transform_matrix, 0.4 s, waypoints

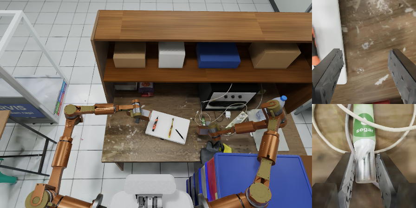R 518 -401 38, 58 -3 -81, -4 -100 0, 15. L 533 76 149, 9 -3 -100, 29 96 0, 34. Camera -6 -6 1338, 48 -2 -88, -1 -100 2
right matrix: 0.812 -0.039 0.582 0.518 -0.029 -0.999 -0.027 -0.401 0.583 0.005 -0.812 0.038; gripper: 0.015
left matrix: -0.951 0.294 0.094 0.533 0.293 0.956 -0.029 0.076 -0.098 0.000 -0.995 0.149; gripper: 0.034

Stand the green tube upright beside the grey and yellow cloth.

right matrix: 0.937 -0.034 0.347 0.467 -0.028 -0.999 -0.022 -0.401 0.348 0.010 -0.938 0.063; gripper: 0.000
left matrix: -0.952 0.295 0.087 0.531 0.293 0.956 -0.029 0.076 -0.091 -0.002 -0.996 0.146; gripper: 0.032
